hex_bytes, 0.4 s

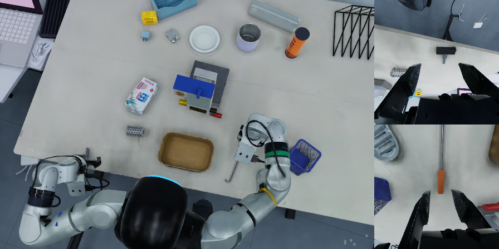R 187 1083 265, -1 100 -2, -92 0 40, 41. L -318 1076 201, 4 93 35, -100 5 -1, 73. Camera 1130, 0 96 28, 100 0 0

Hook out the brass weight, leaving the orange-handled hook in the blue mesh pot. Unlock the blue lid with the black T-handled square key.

8038057FD80080080083D80881B8007EF7FF82B1AB
